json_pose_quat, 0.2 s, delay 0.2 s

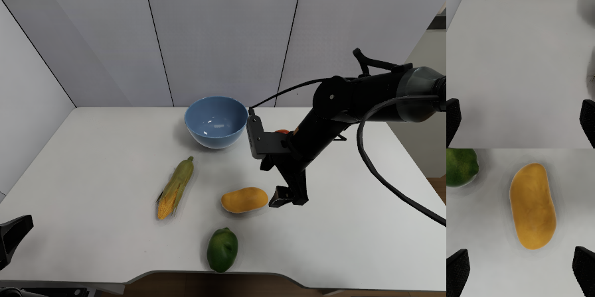R 238 -110 127, -6 33 -94, 100 9 -3, 86. L 99 329 230, 76 10 -64, 11 -99 -3, 100. Camera -1 -20 523, 65 3 -76, 2 -100 -2
{"right": {"position": [0.238, -0.110, 0.127], "rotation": [0.135, -0.668, -0.725, -0.103], "gripper": 0.086}, "left": {"position": [0.099, 0.329, 0.230], "rotation": [0.037, -0.905, -0.043, -0.423], "gripper": 0.100}}

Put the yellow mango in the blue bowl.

{"right": {"position": [0.250, -0.091, 0.116], "rotation": [0.147, -0.628, -0.755, -0.116], "gripper": 0.085}}
